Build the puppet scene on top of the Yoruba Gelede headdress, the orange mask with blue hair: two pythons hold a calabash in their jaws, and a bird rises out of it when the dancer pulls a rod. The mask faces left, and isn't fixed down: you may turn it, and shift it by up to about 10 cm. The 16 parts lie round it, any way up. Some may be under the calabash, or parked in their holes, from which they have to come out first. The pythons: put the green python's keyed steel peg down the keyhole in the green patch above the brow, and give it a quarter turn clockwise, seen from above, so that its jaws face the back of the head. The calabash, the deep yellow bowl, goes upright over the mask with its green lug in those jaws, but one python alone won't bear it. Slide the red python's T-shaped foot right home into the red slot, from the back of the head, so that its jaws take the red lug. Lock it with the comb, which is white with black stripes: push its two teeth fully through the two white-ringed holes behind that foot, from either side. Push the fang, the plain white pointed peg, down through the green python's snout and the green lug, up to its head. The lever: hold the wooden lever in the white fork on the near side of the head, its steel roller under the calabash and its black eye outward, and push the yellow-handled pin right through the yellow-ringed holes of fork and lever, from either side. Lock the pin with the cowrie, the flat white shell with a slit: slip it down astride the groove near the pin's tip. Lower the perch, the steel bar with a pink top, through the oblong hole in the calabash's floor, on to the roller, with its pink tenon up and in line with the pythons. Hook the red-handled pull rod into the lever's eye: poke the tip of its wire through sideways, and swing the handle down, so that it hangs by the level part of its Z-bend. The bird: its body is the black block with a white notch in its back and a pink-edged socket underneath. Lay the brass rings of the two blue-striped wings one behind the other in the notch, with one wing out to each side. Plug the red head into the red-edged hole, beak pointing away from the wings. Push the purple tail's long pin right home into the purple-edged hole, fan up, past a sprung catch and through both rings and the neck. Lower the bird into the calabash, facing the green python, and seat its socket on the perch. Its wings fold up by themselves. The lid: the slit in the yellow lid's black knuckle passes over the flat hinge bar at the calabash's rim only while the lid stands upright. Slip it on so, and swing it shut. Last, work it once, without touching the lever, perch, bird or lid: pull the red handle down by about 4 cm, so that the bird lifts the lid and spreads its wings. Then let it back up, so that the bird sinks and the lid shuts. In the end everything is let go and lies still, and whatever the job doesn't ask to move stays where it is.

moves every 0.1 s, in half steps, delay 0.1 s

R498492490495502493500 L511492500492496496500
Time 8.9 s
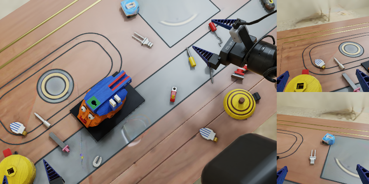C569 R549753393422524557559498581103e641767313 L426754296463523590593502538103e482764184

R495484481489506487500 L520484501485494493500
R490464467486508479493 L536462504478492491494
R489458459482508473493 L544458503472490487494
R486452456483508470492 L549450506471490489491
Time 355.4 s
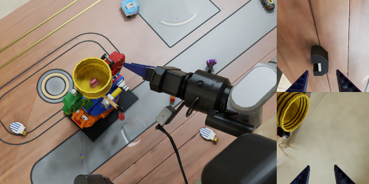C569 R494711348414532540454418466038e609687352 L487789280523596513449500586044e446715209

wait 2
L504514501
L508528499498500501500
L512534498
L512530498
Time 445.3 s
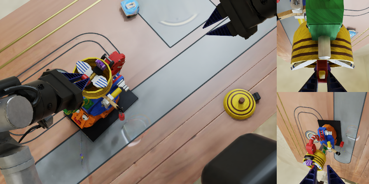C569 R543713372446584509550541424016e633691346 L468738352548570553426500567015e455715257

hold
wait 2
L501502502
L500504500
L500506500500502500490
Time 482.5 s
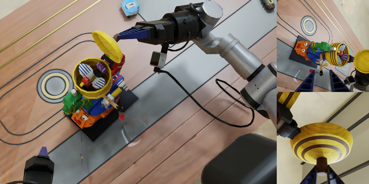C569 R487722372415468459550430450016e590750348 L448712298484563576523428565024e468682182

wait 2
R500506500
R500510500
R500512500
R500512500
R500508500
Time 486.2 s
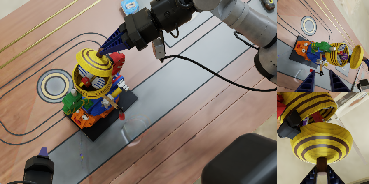C569 R476723362418543463514452414016e591718358 L448712298484563576523428565024e468682182

R488508483523498477490
R488510483523498477490
R486512486522500477490
R486512486522500477490
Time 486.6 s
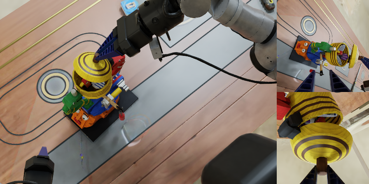C569 R474725359427562472507465406016e586709357 L448712298484563576523428565024e468682182

R486512486522500479490
R489514487522500479490
R490514489520500480490
R490514489518500481490
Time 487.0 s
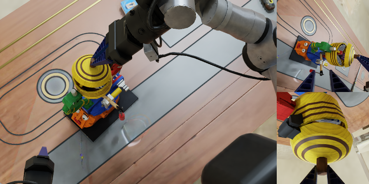C569 R472728357437576483503480402016e579701354 L448712298484563576523428565024e468682182

R492512490515500482490
R495512491514498484490
R495510493512500487490
R494510494510500488490
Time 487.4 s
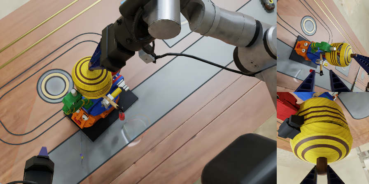C569 R470730355446584492501491400016e572696349 L448712298484563576523428565024e468682182

R494510494510500488490
R495510493511500490490
R498506494506500494490
R499502496
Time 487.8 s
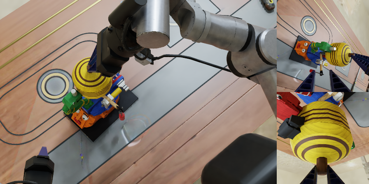C569 R469731355453588498501499400016e567694346 L448712298484563576523428565024e468682182

R499502498500500500514
R499502496500500500508
R499500498500500500506
hold
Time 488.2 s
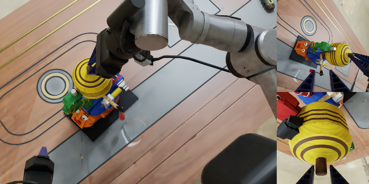C569 R469732354454589499501499400024e567694346 L448712298484563576523428565024e468682182

hold
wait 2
R504488501
R511478500
R517460500
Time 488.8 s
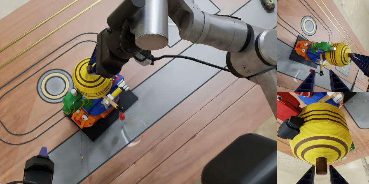C569 R470731354454589499501499400023e567693346 L448712298484563576523428565024e468682182

R523450500
R515466499
R504488501e498504501
Re494508500
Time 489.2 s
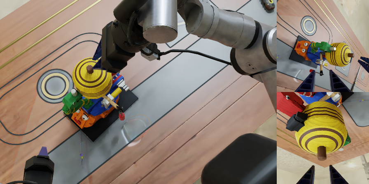C569 R473724355454589500500500400023e569690345 L448712298484563576523428565024e468682182

R498500494
hold
hold
R523496504503494501500 L509514507500506506500
R546492509507488502500 L516526515500512511500
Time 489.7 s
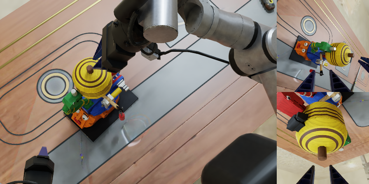C569 R474724355454589499501500400023e570691346 L448712298484563576524428565024e468683182

R564490517511486500500 L524538519497516514500
R569492513511484502500 L526544520497518516500
R569490515511484502500 L531546521497518516500
R570490517513484502500 L528546520495518517504
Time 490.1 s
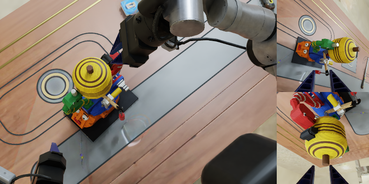C569 R487722358453588501511507401023e581692351 L452719302485562577539432562024e467683184

R569490515513484502500 L529544521495518517500
R570490517511484502500 L530542523497518516500
R569490515511484502500 L532542523497518516500
R572490516511486502500 L531544521497518516500
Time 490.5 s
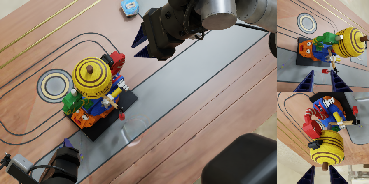C569 R501720362451587503523516404023e594692355 L457727306486562577554439558027e463686187

R571492515511486500500 L531542521497518516500
R570490517511484500500 L531544521497518514500
R570490517513484502500 L531544521497518514500
R570490517513486502500 L529544521497518516500
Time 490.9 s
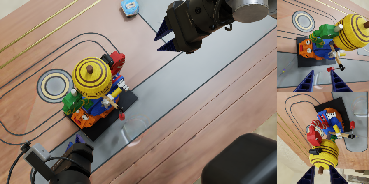C569 R515717365450586505533525409023e607693355 L462735311488562578568448551027e457691192

R569490515511486502500 L530544519495518517505
R570490517511486502500 L530546519495518515505
R570490517511486502500 L531542521497518516500
R569490515511486502500 L531542521497518516500
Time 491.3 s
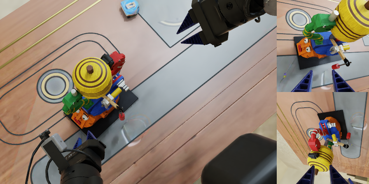C569 R529715368448585507543533416023e620693352 L467743315490562578580458543031e452698199

R570490517511486502500 L531544521497518514500
R570490517511486502500 L529542521497518516500
R540496511506492500500 L534548524497522520500
R513498506 L541556526496526523500
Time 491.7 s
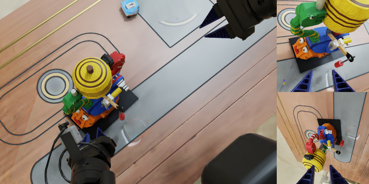C569 R543713371446584508550540424023e631692348 L472752320492562578589470533031e448705207

L530538517496516512500e490546538
L528538518496516512500e493548539
L531546527499520520500
L527540516498514513500
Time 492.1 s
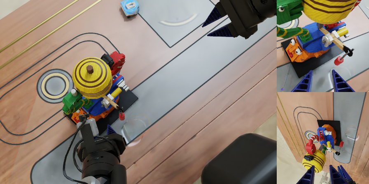C569 R543713372446584508551540424023e632692347 L478760324494563578596483521031e446715216

L524538515496514512500
L524538519497516516500
L528538520497516514500
L514522510498510507500
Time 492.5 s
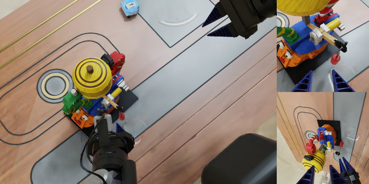C569 R543713372446584508551540424023e632692347 L483768328496564577599494510031e445721224

L512518509500508506500
L510520509499508509500
L516522509496508506500
L512514509499506504500
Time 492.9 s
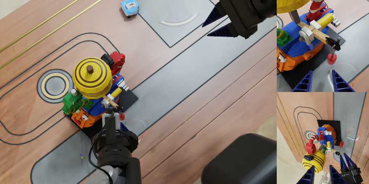C569 R543713372446584508551540424023e632692347 L485772330497565576600500504031e446724227

Re506492494 L509512507499506504500
Re506492494 L510514505499506504500
L511512507499504504500
L511512507499504504500
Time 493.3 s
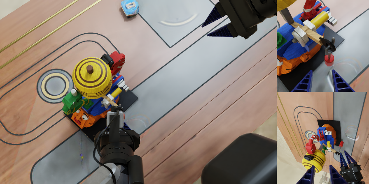C569 R543713372446584508551540424023e632691347 L487774331497565576600504500031e446726230

L508510505
L503506503
hold
hold
